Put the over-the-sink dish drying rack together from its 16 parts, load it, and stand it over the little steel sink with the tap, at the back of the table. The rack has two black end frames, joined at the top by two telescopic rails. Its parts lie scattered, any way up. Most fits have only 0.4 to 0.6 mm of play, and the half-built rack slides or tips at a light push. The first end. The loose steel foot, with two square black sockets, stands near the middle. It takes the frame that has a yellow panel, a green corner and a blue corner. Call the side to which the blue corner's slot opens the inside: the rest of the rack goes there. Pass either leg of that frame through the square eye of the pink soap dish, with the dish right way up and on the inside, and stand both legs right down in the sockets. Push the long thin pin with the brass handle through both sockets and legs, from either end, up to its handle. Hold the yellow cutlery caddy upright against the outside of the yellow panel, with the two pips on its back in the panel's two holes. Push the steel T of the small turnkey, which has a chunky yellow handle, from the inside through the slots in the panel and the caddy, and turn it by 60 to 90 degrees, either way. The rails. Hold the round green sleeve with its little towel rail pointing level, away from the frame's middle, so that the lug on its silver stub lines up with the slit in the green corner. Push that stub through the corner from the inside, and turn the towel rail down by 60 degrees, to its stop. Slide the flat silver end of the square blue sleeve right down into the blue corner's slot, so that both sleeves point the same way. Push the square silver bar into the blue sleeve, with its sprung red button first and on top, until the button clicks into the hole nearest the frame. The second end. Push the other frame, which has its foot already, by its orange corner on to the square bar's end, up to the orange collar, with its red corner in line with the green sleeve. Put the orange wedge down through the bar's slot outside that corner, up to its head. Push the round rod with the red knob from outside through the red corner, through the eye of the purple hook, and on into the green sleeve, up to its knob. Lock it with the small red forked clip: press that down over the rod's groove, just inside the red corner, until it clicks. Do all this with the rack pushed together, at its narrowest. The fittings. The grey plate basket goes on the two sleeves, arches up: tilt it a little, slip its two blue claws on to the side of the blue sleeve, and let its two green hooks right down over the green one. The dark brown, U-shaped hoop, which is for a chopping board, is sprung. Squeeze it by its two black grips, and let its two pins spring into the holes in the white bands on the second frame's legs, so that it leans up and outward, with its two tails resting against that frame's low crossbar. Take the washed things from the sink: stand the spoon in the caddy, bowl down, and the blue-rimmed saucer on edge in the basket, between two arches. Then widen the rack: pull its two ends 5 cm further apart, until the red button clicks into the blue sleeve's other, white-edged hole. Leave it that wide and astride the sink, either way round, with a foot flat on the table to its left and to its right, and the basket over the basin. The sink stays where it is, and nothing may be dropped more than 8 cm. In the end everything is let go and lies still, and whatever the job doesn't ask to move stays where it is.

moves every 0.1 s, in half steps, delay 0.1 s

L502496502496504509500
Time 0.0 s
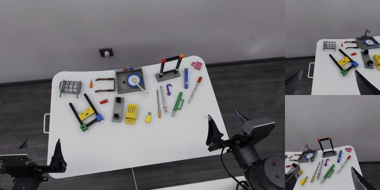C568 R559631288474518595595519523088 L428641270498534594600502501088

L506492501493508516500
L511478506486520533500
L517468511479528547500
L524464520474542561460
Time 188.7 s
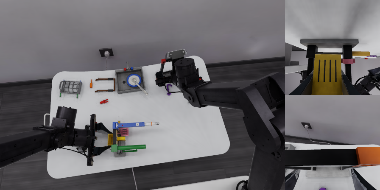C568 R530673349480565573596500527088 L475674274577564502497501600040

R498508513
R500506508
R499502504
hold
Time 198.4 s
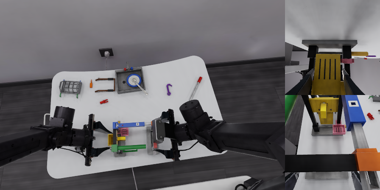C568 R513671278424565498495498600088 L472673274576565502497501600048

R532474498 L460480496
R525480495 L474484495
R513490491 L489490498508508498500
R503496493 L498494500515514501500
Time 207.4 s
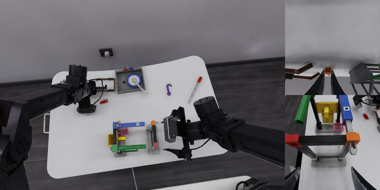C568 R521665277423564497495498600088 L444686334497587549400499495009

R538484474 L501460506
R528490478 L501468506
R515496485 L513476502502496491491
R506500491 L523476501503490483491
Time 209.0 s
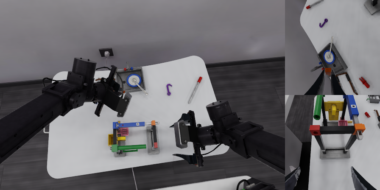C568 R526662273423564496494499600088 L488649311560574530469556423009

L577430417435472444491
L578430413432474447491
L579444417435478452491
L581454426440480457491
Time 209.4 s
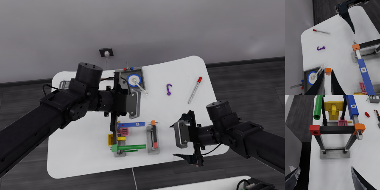C568 R526662273423564496494499600088 L502638295577562515497526404009

L568482445452486467491
L559500457464490473491
L536518476480494482491
L522530489489498488491
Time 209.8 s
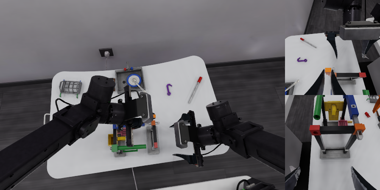C568 R526662273423564496494499600088 L512639286585553507507502400009

L510524500496500493491
L507518503
L507504503
L504500501
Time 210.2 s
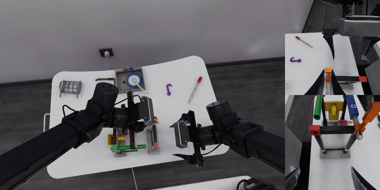C568 R526662273423564496494499600088 L513644285586551507508500400009

L502496502
L502496502
L502496502
L504496501
L502496502
L502496502
L502496502
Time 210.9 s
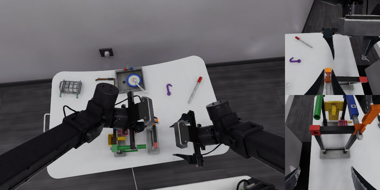C568 R526662273423564496494499600088 L513644285586551506508500400010

L502498502
hold
hold
hold
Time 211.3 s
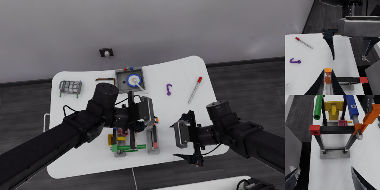C568 R526662273423564496494499600088 L513644286586550506508500400010

L500502500
L500508500
L500510500
L500510498
L500512498
L500514498
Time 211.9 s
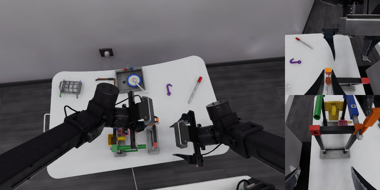C568 R526662273423564496494499600088 L513645286587550507508500400010

L497518496
L497522496
L496522499
L496526499495498505491
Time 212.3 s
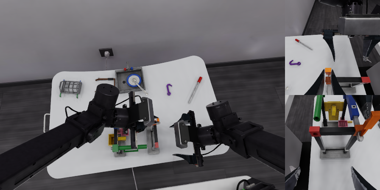C568 R526662273423564496494499600088 L513647286587549506507500400010

L496518501
L498516500
L500512500
L500508498
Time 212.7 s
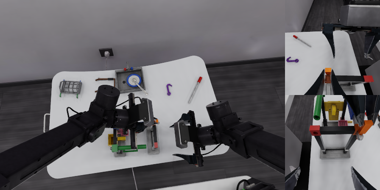C568 R526662273423564496494499600088 L513649286587549505507499400010

L500506498
L498504498
L498504498
L500504498
hold
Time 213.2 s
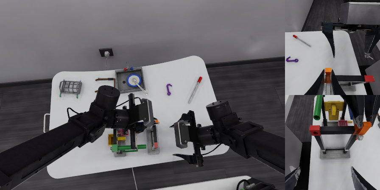C568 R526662273423564496494499600088 L513649286587549506507499400010

hold
hold
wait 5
R501500514495506495500
R500500529490514492500 L500500500
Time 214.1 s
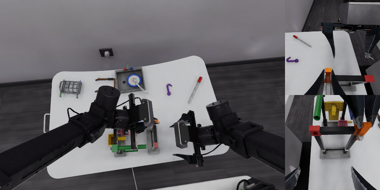C568 R526662273424564496495500600088 L513649286587549506507499400010

R500502559480530482500 L500502500500500500514
R503504583470542473500 L500502500500500500509
R504506607462554465460 L500500500500500500506
R507508615455564460460 L502494502
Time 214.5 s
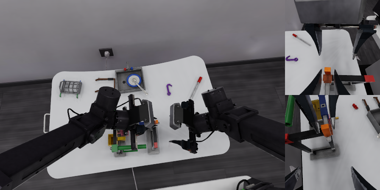C568 R525661288432573501517514598075 L513650285586551506508499400018

R506512611450568455460 L494490501
R506514601448566454469 L486486501
R509520592451568451482 L482482500
R514524587457570448493 L481482498
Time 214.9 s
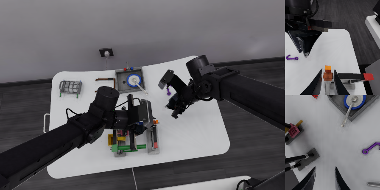C568 R524663310454589500558530575026 L511649286586551507509499400018

R519528582467572448500 L491486496
R524528579475574448500 L497490495
R526526566486568452500 L501492496
R526524556493560455500 L501492496
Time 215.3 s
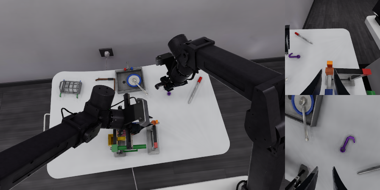C568 R526668327481598498591518539025 L509649286586551507509498400018

R524536538497546464500 L502492498
R522548528498534472500 L502492498
R517544515500520482500 L502492498
R510532508502510489500 L500494500
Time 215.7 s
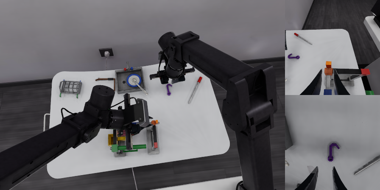C568 R529676332497600497598503517025 L510648285586550506508499400018

R506512507505504495500
R505506505505502495500
R507502503503502495500
R505498503503502495500
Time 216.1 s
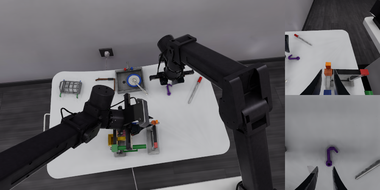C568 R528678332497600498599503516025 L510648285587550506507499400018

R505498503503500495500
R507498503503500493500
R505498503
hold
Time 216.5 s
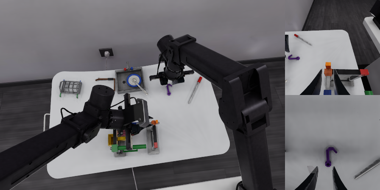C568 R529678333499600499599501516025 L510648285587550506507499400018

hold
hold
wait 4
R500514500
R500526500
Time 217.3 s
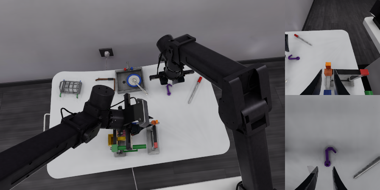C568 R529678333500600499599500516025 L510648285587550506507499400018

R500534500
R500530500
R500522500
R498518500
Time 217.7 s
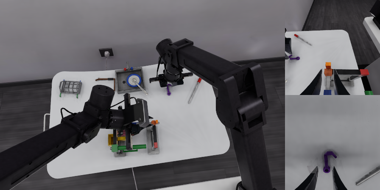C568 R529683332500600499599500516025 L510648285587550506507499400018

R500518502
R500518500
R500516500
R500518500
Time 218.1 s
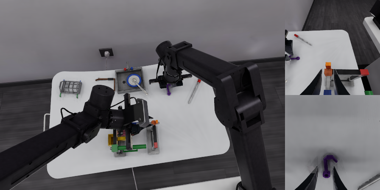C568 R529686332500600499599500516025 L510648285587550506507499400018

R500514500
R500508500
hold
hold
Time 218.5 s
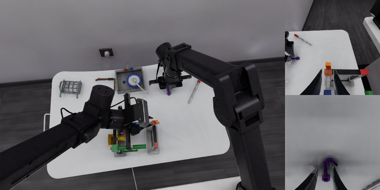C568 R529687332500600499599500516025 L510648285587550506507499400018

hold
R500502502500500502475
R500502500500500502475
R500502500500500500488
R502502500500500500495
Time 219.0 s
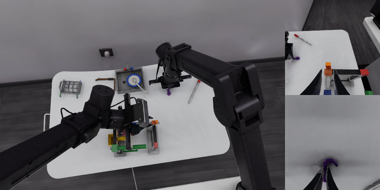C568 R529687333500600500599500516006 L510648285587550506507499400018

R502502500500500500495
R500502500500500500495
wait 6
R500488500 L504492497494492499500
R500474500 L505486493488486500500
R499446496498500502495 L510474490473472499500
R499420496 L514468487464460501500
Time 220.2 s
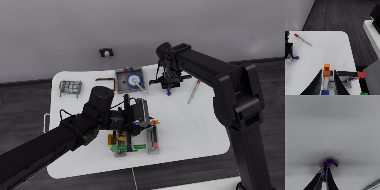C568 R529686332501600498599500516006 L511645284587549508514492401018

R490398473489508515495 L515466485453448499509
R484396444477514527495 L515468485446440497509
R476396403460522543495 L513474485440432494506
R469396380450528553495 L513474485437428492500
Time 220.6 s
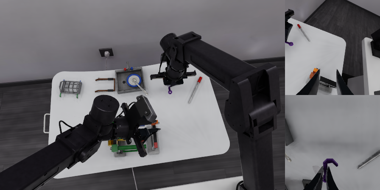C568 R527669324486598488599515508006 L514638279583552520543464418026

R464388375442534557495 L509478486439424490500
R461380379442536557495 L505484485438424488500
R466378393446536554495 L501490485442422485500
R468378404447534552495 L499490486443420483500
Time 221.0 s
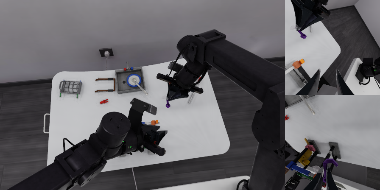C568 R522650302450579465586545477006 L517633275575556535567437461026

R475392428456528544495 L493488487449418478500
R480406443463524536495 L490486490452418475500
R486430462473518526495 L489480494457418468500
R489446476479512519495 L487482495458418464500
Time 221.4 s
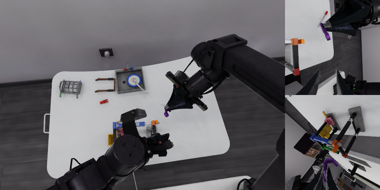C568 R519635291429557459570554453006 L517630271563559550562423513026

R493466487488506511495 L485476499463418459500
R494476493493504507495 L484474501466420456500
R497480495497502505495 L485472507470422451500
R495482497 L486474509473422446500
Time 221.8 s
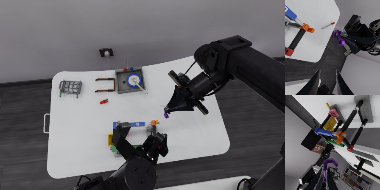C568 R518633290426553458567554449006 L516626269552556564524418552026

R495482497 L487476515476424444500
R497484496 L488482521476426442500
R497486496 L491488526480434443500
R498492498 L493492528484438444500
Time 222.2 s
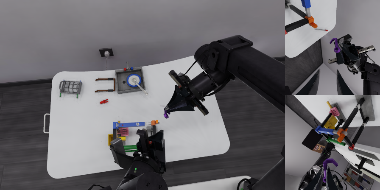C568 R518631290425552458566554449006 L515622271541551576472428563026

R498496500 L499498533488450453500
L504500540492458459500
L506502538497472474500
L503504534501480485500
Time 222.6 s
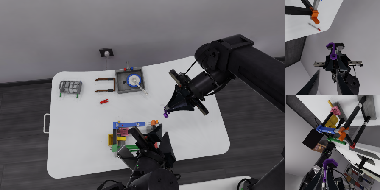C568 R518631290425551459566555449006 L516623277534547581441443558026

L499502523503488493500
L497500513504492497500
L495496507502494500500
L495498505
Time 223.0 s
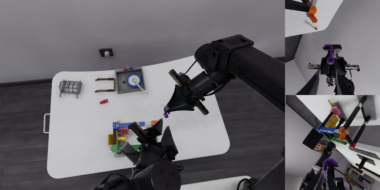C568 R518631290425551458566555449006 L517623279533546582438445556026

L495500505
L495502505
L495502503
L496500501
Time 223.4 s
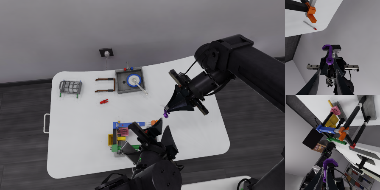C568 R518631290425551458566555449006 L517624279532546583437445554026

hold
hold
hold
hold
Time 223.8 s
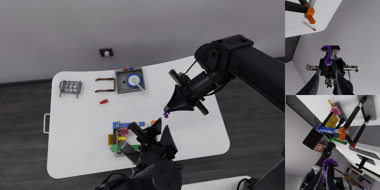C568 R518631290425551458566555449006 L516623280531546583437444554026

L504506509
L508510519500496498500
L511512522
L510508520
L509504516
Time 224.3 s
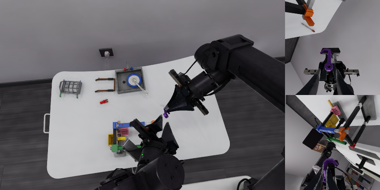C568 R518631290425551458566555449006 L517626283529546584436444552026

L509504516
L509506514
L509506514
L508502509
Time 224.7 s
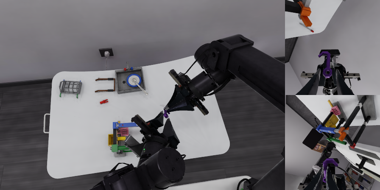C568 R518631290425551458566555449006 L518627286529546584435445552026

L507498505
L504498501
hold
hold
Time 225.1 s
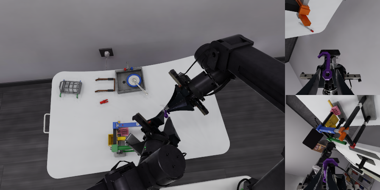C568 R518631290425551458566555449006 L519627286529546584435445552026

hold
L502500500500502500473
L502500500500500500473
L500502500500500500485
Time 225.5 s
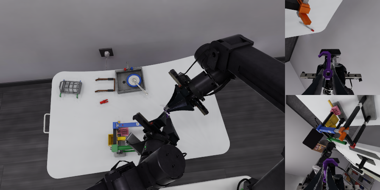C568 R518631290425551458566555448006 L519627286530545584435445553015

L500500500500500500486
L500500500500500500486
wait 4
R500500500500500500514
R500500500500500500509
R500500500500500500506
hold
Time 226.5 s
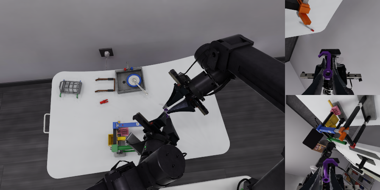C568 R518631290425551458566555448015 L519627286530545584435445553015

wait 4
R507496503
R511492506
R516492507
R514496507
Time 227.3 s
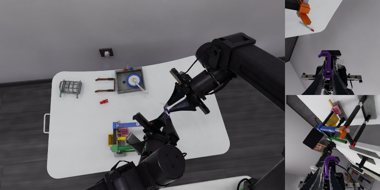C568 R519629291425551459565555448015 L519627286530545584435445553015

R511498506
R513498505
R516498507
R511502504
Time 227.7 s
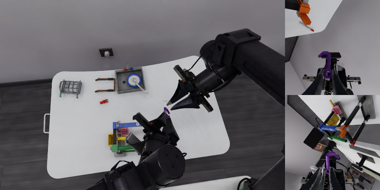C568 R521627292424551459565555448015 L519627286530545584435445553015

R506506501
R504506499
R504506499
R504506501
R504506501
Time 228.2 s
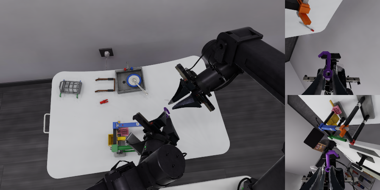C568 R521627292424551459565555448015 L519627286530545584435445553015

R502504502
hold
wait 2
R505510513503500495500
R511520526504500489500
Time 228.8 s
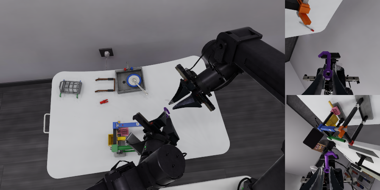C568 R522628293425552459566555449015 L519627286530545584435445553015

R528544558510500478515
R541560579514500467516
R559578600518500458509
R570586610521502453500
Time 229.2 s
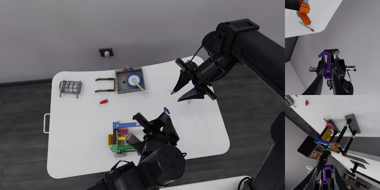C568 R529638307436568463576546454030 L519627286530545584435445553015

R580588612521504451500
R588586611520506449500
R597584607518506449500
R603582603518508449500
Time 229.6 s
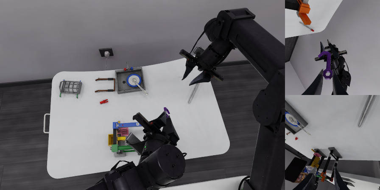C568 R544655328460588474586526457030 L519627286530545584435445553015

R602580591517508452500
R601576584517510454500
R580570561513508463500
R562566544510506471500
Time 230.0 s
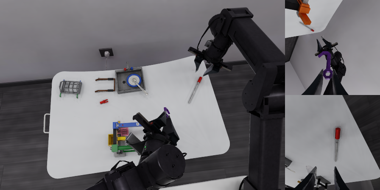C568 R562670342485598483589506454030 L519627286530545584435445553015

R533550524507504482500
R517538515506504491500
R506518509505502495500
R503508505
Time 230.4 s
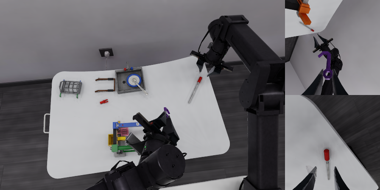C568 R566678344492599486589501453030 L519627286530545584435445553015

R501500506
hold
R501498504
hold
hold
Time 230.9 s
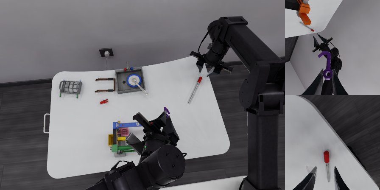C568 R567678345493599486588500453030 L519627286530545584435445553015

hold
hold
hold
R500510498
R497524496
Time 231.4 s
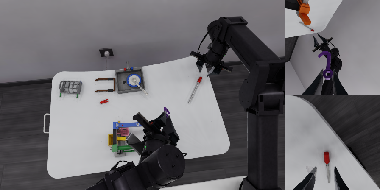C568 R567679345493599486588500453030 L519627286530545584435445553015

R495528497
R494524501
R496518501
R498518498
